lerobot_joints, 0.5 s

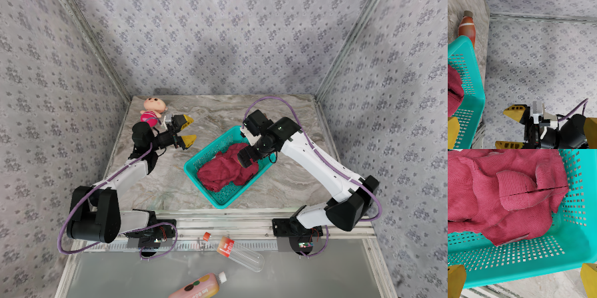R joints 39 84 84 -74 2 6, 239 -121 199, 24 13 -96, 53 -85 1, 89. L joints -9 76 37 35 56 -90, 333 121 248, 46 -89 -5, 7 -2 100, 93. Camera -113 -3 855, 50 0 -86, 0 -100 -1
{"right_j1.pos": 38.8, "right_j2.pos": 83.6, "right_j3.pos": 83.6, "right_j4.pos": -74.3, "right_j5.pos": 2.3, "right_j6.pos": 5.8, "right_grip.pos": 96, "left_j1.pos": -8.7, "left_j2.pos": 75.5, "left_j3.pos": 36.5, "left_j4.pos": 35.2, "left_j5.pos": 56.0, "left_j6.pos": -89.8, "left_grip.pos": 100}

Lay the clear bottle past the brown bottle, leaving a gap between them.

{"right_j1.pos": 76.4, "right_j2.pos": 64.9, "right_j3.pos": 70.1, "right_j4.pos": -75.2, "right_j5.pos": 9.7, "right_j6.pos": 24.8, "right_grip.pos": 96, "left_j1.pos": -8.7, "left_j2.pos": 75.5, "left_j3.pos": 36.5, "left_j4.pos": 35.2, "left_j5.pos": 56.0, "left_j6.pos": -89.8, "left_grip.pos": 100}
